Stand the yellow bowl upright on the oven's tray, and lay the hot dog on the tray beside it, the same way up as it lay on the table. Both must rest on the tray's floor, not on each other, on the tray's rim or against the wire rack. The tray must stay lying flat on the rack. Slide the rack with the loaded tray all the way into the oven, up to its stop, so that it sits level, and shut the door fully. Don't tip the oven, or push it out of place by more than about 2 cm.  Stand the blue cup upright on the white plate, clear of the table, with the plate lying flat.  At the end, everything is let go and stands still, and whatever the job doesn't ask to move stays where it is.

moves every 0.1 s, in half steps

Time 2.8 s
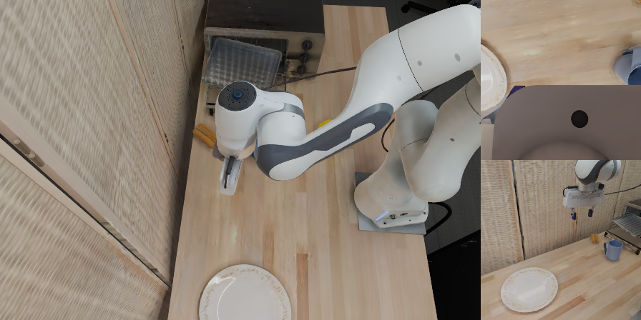C563 R497709352498600498520502598080e607604356

R505506511500500500471
R510512525500500500471
R524530557500500500483
R536542587
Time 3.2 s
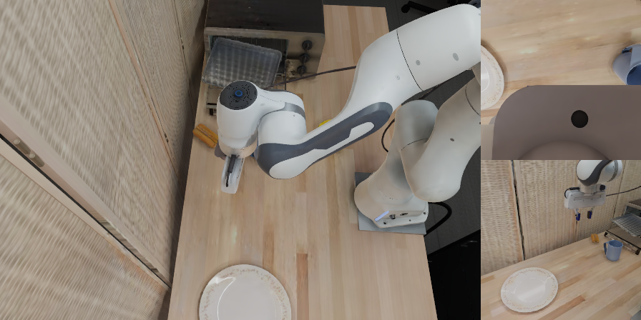C563 R499712355499600498521502598051e607604357

R550558619501500502500
R560566640
R566570648504502502500
R568572648
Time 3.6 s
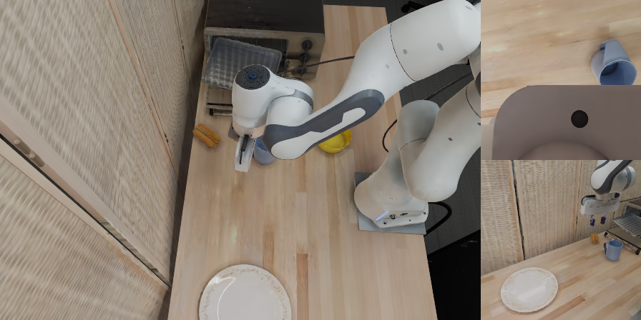C563 R507722375500600498522502598051e607604359

R567572646
R566576645504500499500
R561578641
R557580639
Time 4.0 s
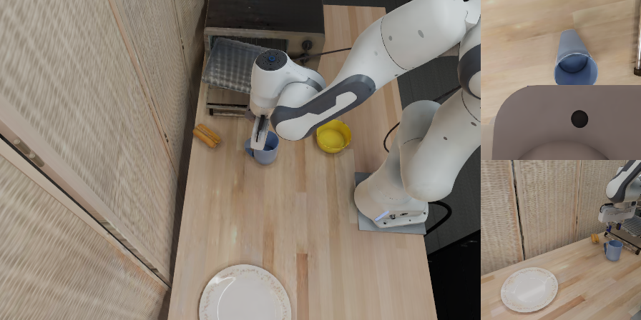C563 R518732396500600498523502597051e604605362

R542580608
R528580579
R513570542
R501560519
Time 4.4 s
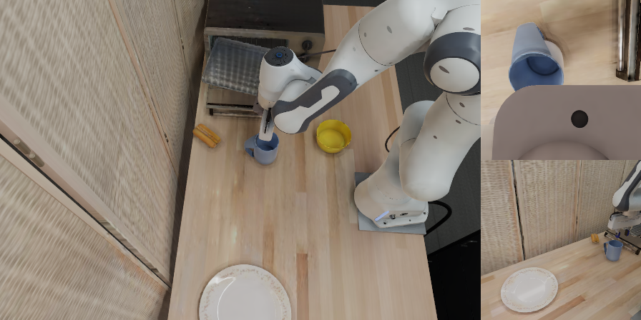C563 R523743407501600500523500597051e595606366

R496538508
R494520505
R491506501
R488498501
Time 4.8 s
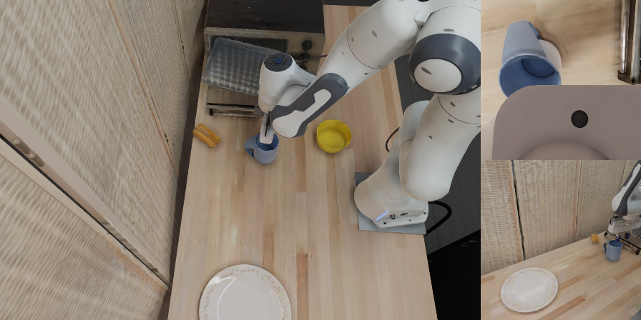C563 R524747408502600500523499597051e590607367

R488496501
R488496501
R488496501
R488496501
R491496501
R493498500
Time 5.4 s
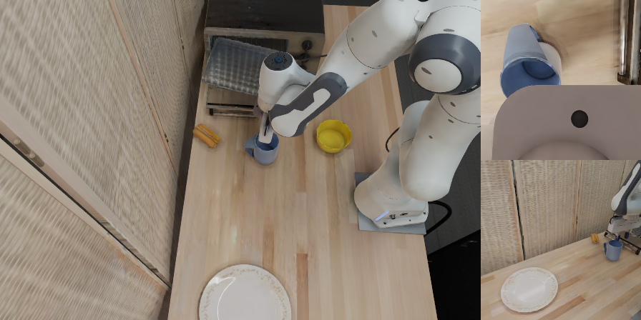C563 R523747408500600500523500597051e590607367

R496500501
R497500500
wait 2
R497520500
R497540500
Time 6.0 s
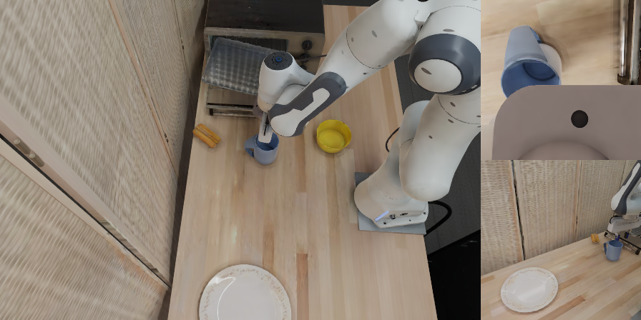C563 R522747408499600500523500597051e589608367

R498560501
R501574502
R502572503
R502564506
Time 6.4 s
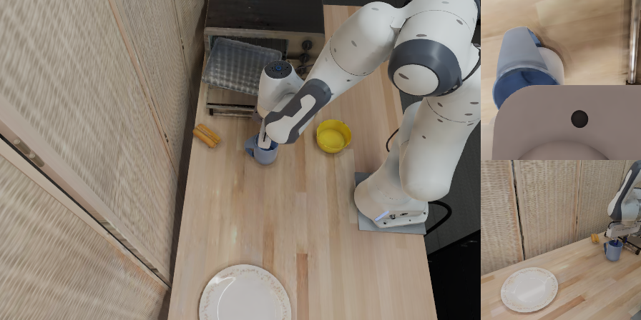C563 R522755407499600500522501597051e581610368

R499542508500500497460
R498522511500500497460
R500508510500500500464
R500500510500502500483
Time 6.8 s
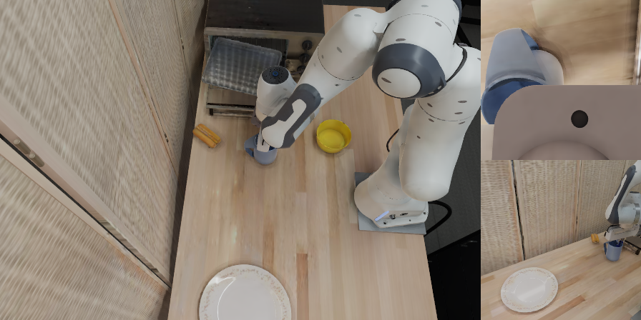C563 R522759408500600500522500598005e576613369

R502500506
R502500506
R502500506
R504474505
R502450503
R502426493
R505408479
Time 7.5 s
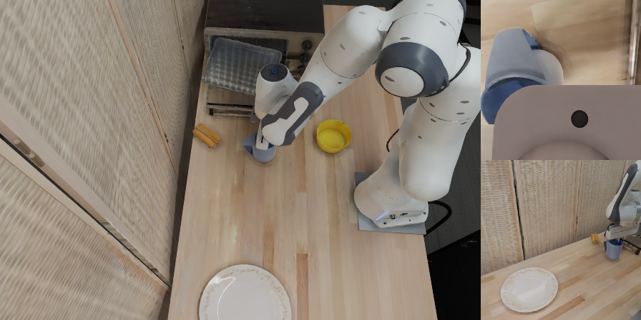C563 R521756409500600501521499598005e579612369

R505410466
R511422460
R518448467
R525470477
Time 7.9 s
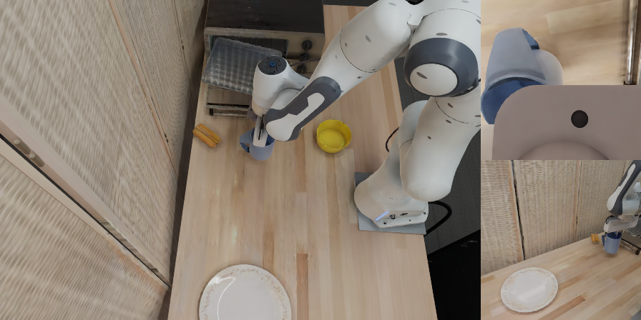C563 R518747405499600500521500598005e587608367

R527482486
R526488491
R522488493
R522486493
R521486495
R521486495
R521486495
R521486495
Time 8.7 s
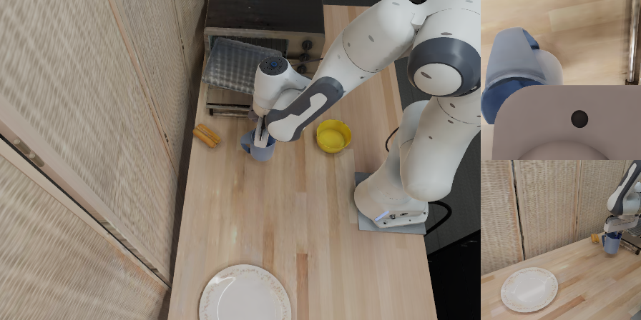C563 R519747404499600500521500598005e589608366

R521486495
R520486493
R514488492
R508490494
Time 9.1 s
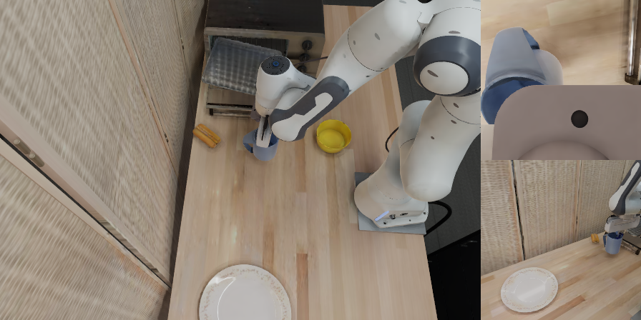C563 R521745404500600500523500597005e591607366

R504494495
R502498499
R502498499
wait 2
R499498488
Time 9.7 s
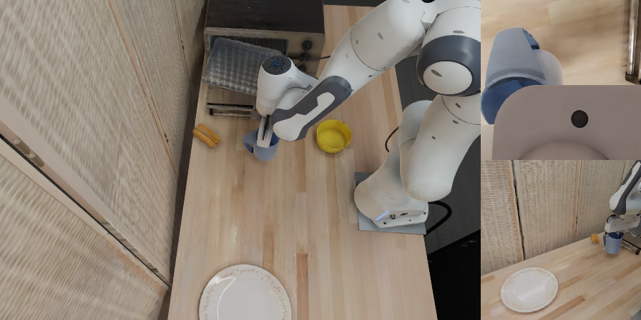C563 R522745404500600500523500597005e592607366

R497498475
R494498448
R492498424
R487496383
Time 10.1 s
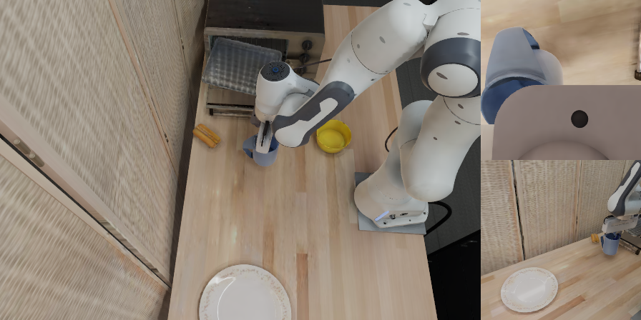C563 R521745397501600500523500597005e593606364

R482494350
R479494325
R479494315
R480494314
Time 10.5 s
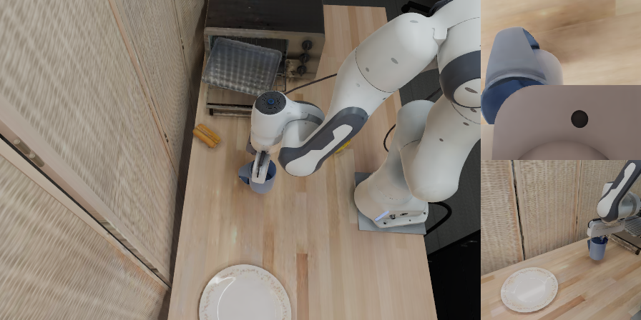C563 R518745372501600500523500597005e595606360

R480494317
R480496319
R478498320
R472498320
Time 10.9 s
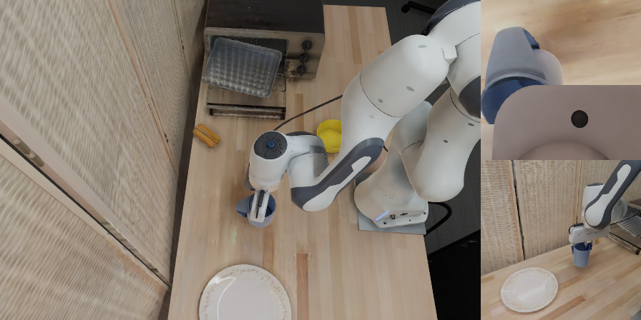C563 R516744344500600501522499597005e596605354

R466498314
R462502312
R460510309
R459520305496500495497
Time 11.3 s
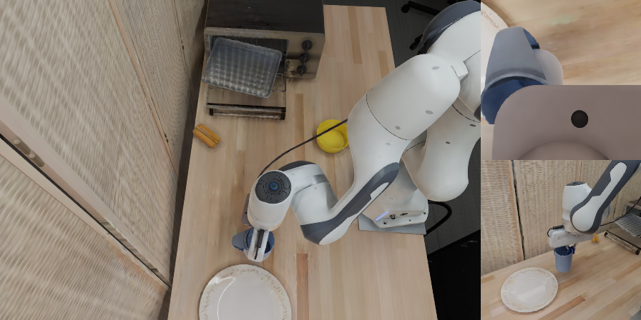C563 R514740318497600501523500597005e594606349

R457526301498500494497
R456532304498500494497
R456534304500500493497
R461558348499500491497
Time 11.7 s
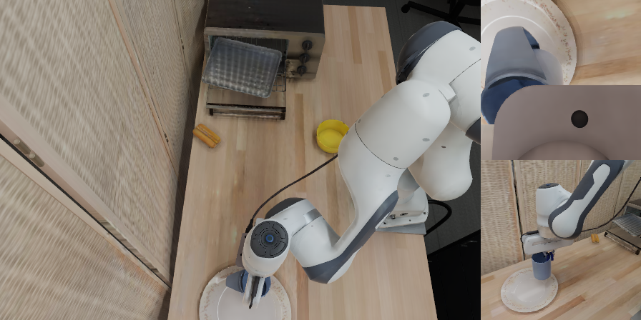C563 R511739292497600501523500597005e586609343

R467582388499500491497
R474592434498500494497
R478594464498500494497
R481580474
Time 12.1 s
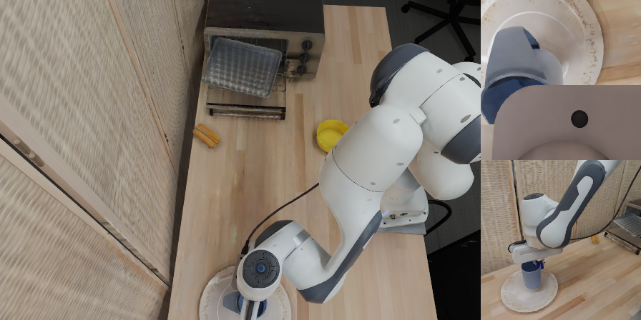C563 R509748284499600502522498597005e577614337

R482564479
R483552477
R485548476
R486546478
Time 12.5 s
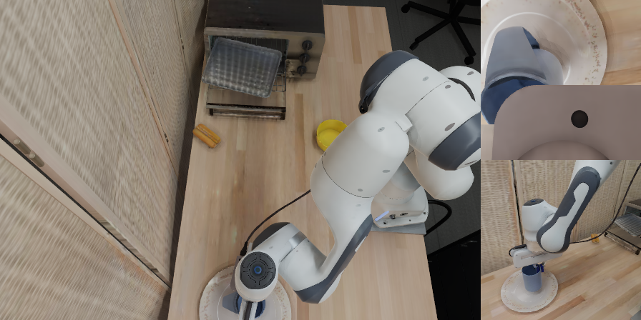C563 R509752284500600502522498597005e573616336

R488548477
R488552477
R488554477
R488548477
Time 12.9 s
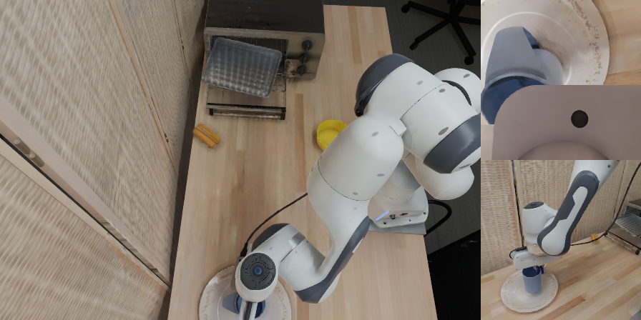C563 R509755284500600502522498597005e571617335

R488542477
R488536477
R488530477
R490528480
